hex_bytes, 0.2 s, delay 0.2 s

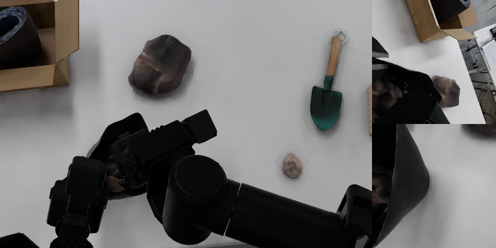R -115 930 227, -38 92 9, 44 26 -86, 41. L -169 878 212, -4 65 76, 96 23 -15, 9. Camera 1031, 0 95 31, 100 0 0

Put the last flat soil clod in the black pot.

86D83A5EC7E680E7AC8BE800800800800800800FFF
